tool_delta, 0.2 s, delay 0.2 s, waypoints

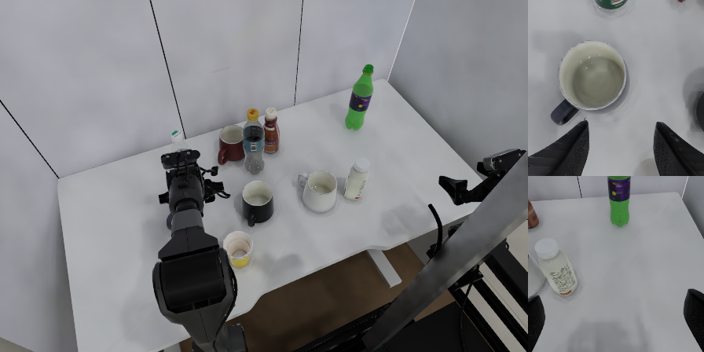R 447 665 494, -34 49 80, 93 2 38, 100. L -170 763 498, -10 90 42, 97 -1 25, 46. Camera 921, 0 81 59, 100 0 0

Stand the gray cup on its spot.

L516506527499490501496
